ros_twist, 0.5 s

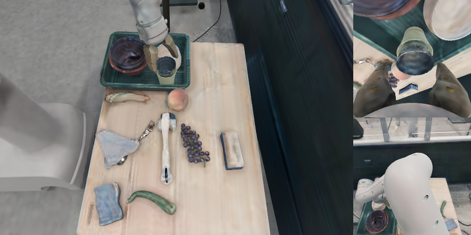R 540 158 130, 24 -28 -93, 75 66 -1, 100. Camera 566 -383 768, 2 45 -89, 100 -3 1

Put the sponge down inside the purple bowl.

twist: {linear: {x: -0.019, y: -0.051, z: 0.056}, angular: {x: -0.01, y: -0.01, z: -0.01}}
gripper: {position: 0.115}
